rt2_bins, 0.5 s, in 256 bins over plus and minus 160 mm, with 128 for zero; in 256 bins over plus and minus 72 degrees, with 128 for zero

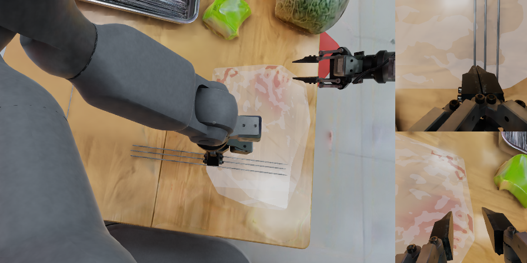R 533 -145 104, 11 67 -73, 87 29 40, 36. L 314 -2 12, 2 -34 -94, -100 -8 0, 2. Camera 103 228 848, 29 -20 -94, 14 -96 25

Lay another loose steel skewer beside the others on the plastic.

0 128 128 128 128 128 128 153 128 128 128 129 128 128 206
